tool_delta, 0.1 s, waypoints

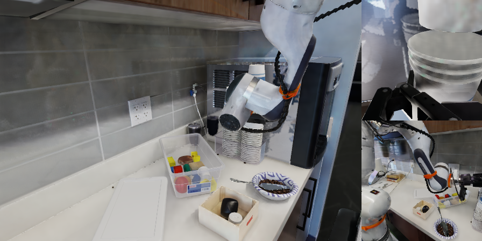R 316 158 902, 52 -18 83, -85 1 53, 78. Camera 512, -1 32 95, 100 4 0

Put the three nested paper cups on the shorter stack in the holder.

R540502495500500500499
